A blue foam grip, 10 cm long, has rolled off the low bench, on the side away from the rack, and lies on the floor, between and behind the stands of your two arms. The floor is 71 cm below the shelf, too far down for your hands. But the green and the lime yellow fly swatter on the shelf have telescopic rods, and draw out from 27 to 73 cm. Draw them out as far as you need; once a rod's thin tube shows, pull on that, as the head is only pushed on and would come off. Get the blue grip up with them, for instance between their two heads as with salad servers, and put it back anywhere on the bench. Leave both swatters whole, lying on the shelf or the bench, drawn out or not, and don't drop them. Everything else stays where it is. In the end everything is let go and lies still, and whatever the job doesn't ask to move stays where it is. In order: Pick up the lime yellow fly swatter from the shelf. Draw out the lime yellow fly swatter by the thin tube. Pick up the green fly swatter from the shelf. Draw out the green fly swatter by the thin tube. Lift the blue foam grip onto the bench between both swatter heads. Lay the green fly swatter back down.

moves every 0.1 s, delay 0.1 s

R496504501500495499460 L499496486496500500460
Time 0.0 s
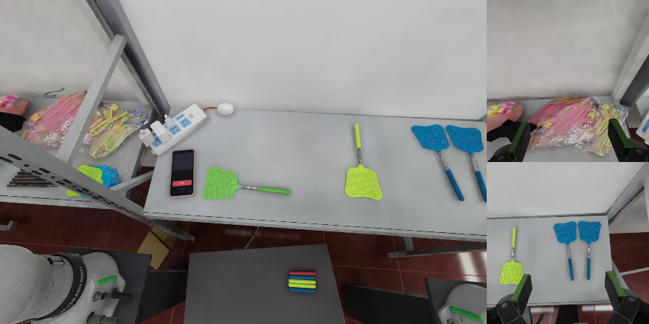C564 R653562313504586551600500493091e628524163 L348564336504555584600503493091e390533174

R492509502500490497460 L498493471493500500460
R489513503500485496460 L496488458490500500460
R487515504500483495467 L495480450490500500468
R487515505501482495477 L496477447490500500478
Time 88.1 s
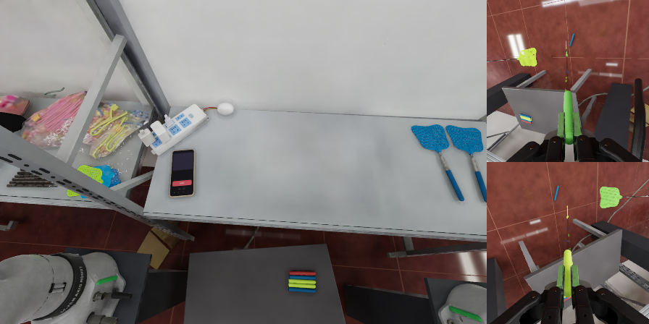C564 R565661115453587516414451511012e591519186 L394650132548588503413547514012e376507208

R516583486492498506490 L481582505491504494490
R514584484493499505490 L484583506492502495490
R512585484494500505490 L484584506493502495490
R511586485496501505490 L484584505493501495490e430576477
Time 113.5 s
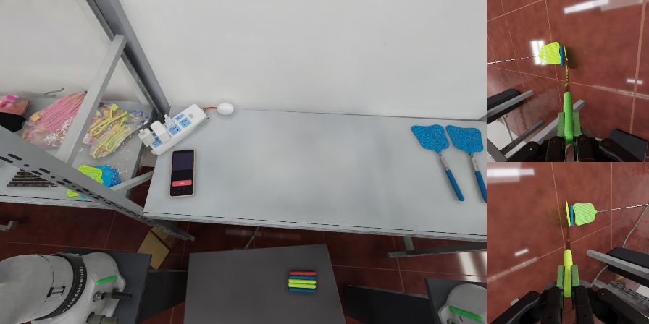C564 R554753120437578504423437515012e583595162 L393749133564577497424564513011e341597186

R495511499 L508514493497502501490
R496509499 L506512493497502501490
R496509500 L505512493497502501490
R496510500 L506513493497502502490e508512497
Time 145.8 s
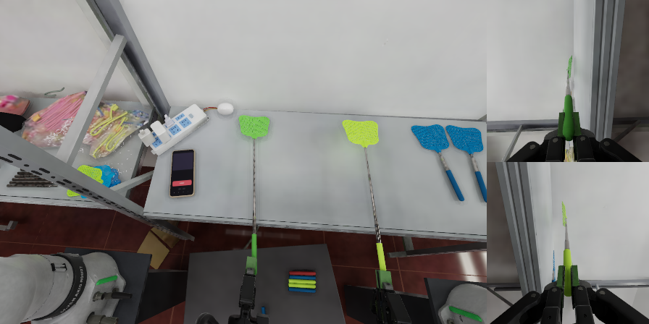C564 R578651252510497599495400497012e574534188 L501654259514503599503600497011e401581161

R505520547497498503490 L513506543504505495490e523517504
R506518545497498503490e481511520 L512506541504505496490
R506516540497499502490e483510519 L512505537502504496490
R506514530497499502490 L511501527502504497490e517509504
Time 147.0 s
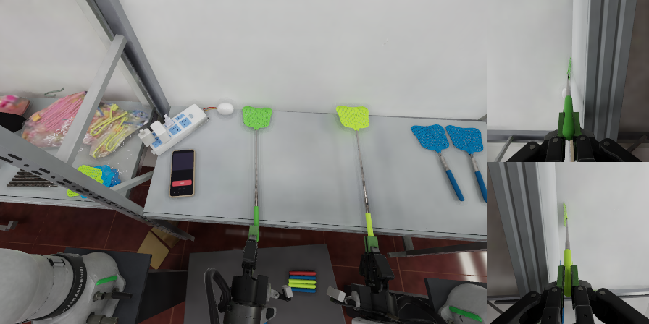C564 R579658270510496599497400497012e567541193 L503660277516499599505600500011e414584163

R502517499497499501490 L507506494500502497490
R503514499497499501490 L507504494501502497490e511492502
R504512499497499501490 L506501495501502498490e510492502
R504510500497499501490 L506500497
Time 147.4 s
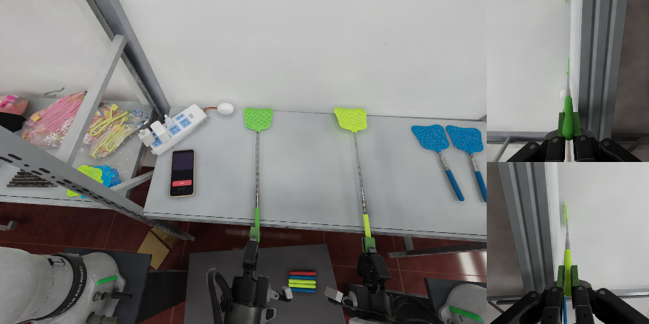C564 R579660269509496600497400497012e566543193 L504662276517499598505600500011e416584164

R505509500497499502490 L505498498
R505508500497499502490 L505497498
R505508500497499502490 L505497497
R505508500497499501490 L505497497
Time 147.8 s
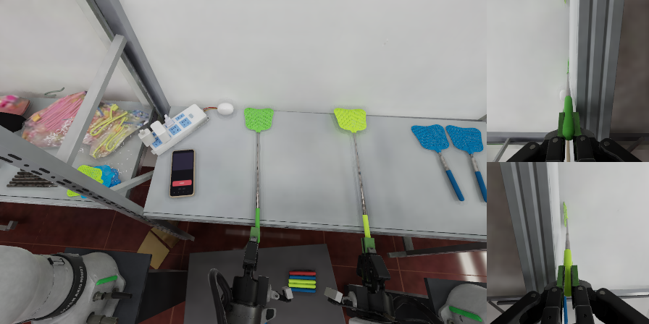C564 R579660269509496600497400497012e566544192 L504662276517500598505600499011e417583164

R505508500497499501490 L504497498
R504506501497499501490 L503498499
R504505502497499501490 L503498499
R503505502 L503498499
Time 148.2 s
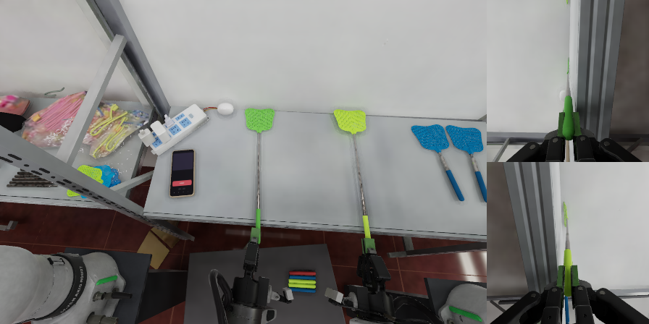C564 R579661269509497600498400498012e566544192 L504662275517500598506600499011e417583164

R503504502 L503498499
R503504502 L503498499
R503504502 L503498499
R503504502 L502499499
R503504502
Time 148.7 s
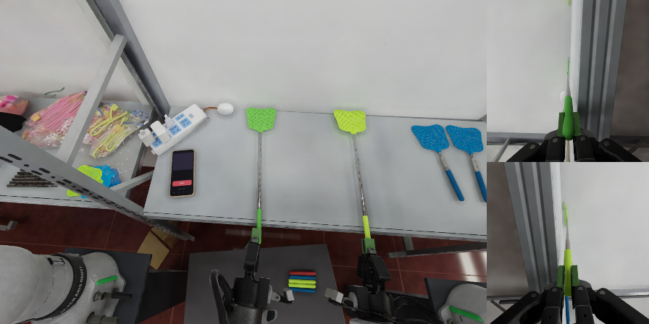C564 R579661269509498600498400498012e566544192 L505662275518499598507600500011e418583164

R503503502
R503501502
R502500502
hold
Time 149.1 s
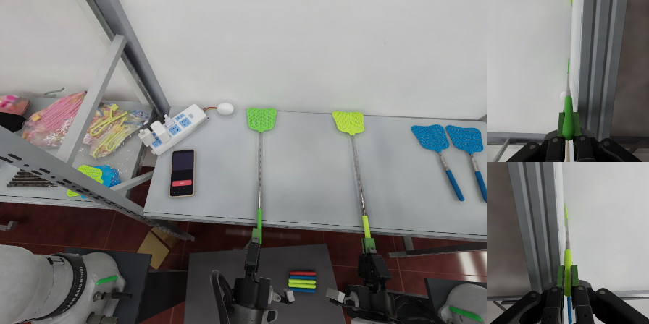C564 R580662270508499600498400499012e566544193 L505662275518499598507600500011e418582164

hold
hold
hold
R499500499499501500534 L500499501500500500535
R499500499499501500534 L500499501500500500535
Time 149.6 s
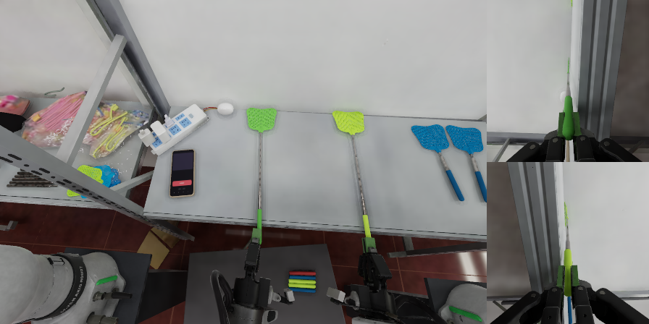C564 R580662270508499600498400499013e565544193 L505662275518499598507600500013e418582164

R499499499500501500533 L500499501500500500533
R499499499500500500524 L500500500500500500523
R498499499500500500514 L500500500500500500514
R498499499500500500505 L500500500500500500505
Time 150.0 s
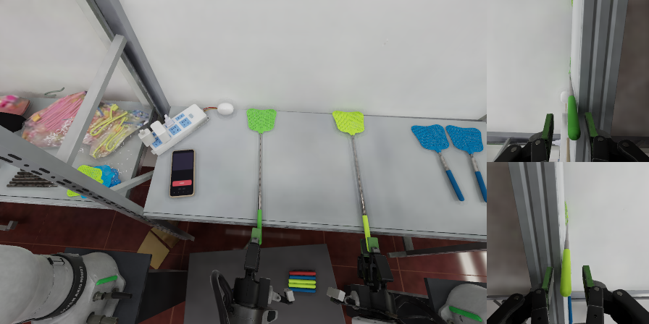C564 R580662270509499600498400500046e565544193 L505662275518498598507600500046e418582164

R498499499
R498499499
R498499499
R498499499
R498499499
R498499499
R499499499
R498498487 L499500488
R498498475 L498499475
R498496464 L497498464
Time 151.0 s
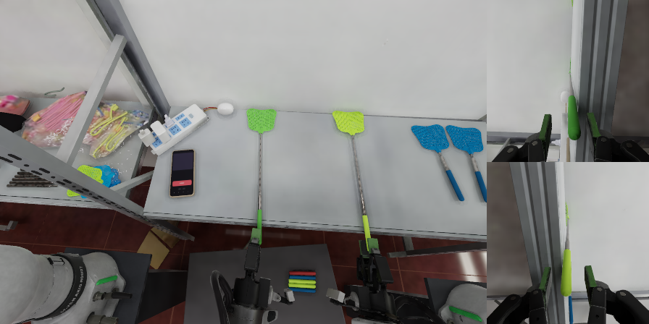C564 R579663268508501600499400501046e566543193 L505662274518498598507600500045e417581164

R499494461 L496498459
R499493463 L495499462
R500492469503501498500 L494499468
R501493477503501498500 L494500478e495490499
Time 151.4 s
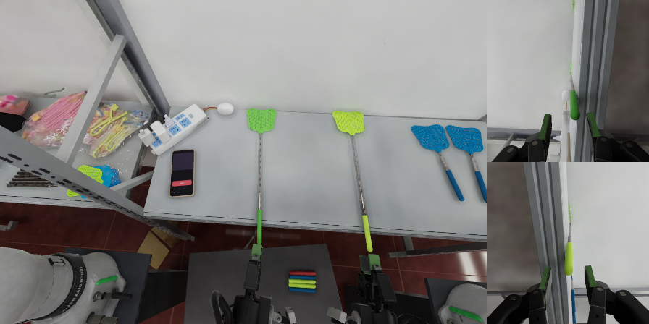C564 R578663257507502600500400502046e567542191 L505661262519498598508600500045e414578163

R502493482503502498500 L495501483e497492499
R503494485503502498500 L495502487
R503494486503502498500 L496501488
R503494486503501498500 L496501488
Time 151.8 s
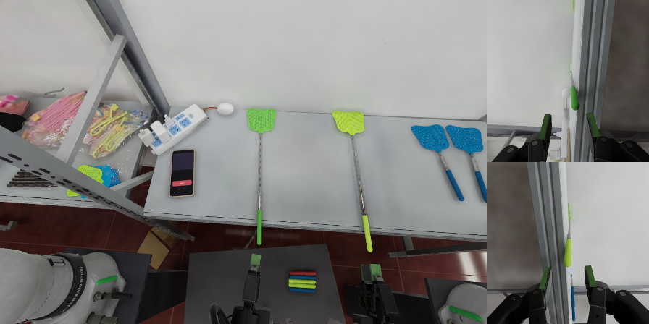C564 R577663253508502600500400502046e568542189 L504660258519498598509600500045e413576163

R504494486503501498500 L496501488
R504494486503501498500 L496501488
R504494487503501498500 L496501489
R504494490503501498500 L496501492
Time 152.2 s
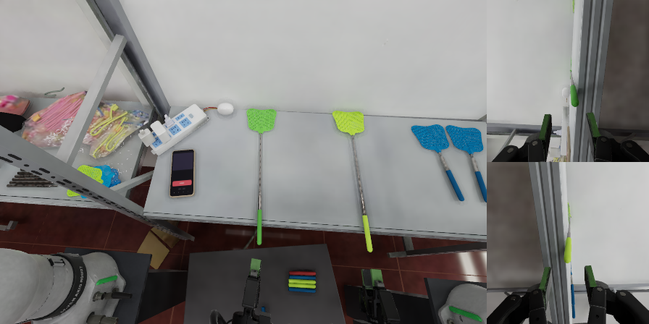C564 R577663250507502600500400502046e569542188 L504660255518498598509600500045e413575163

R504494493503502498500 L497501494
R504494495503502498500 L497501496
R505494496503502498500 L497501497
R505495496502502498500 L496501497
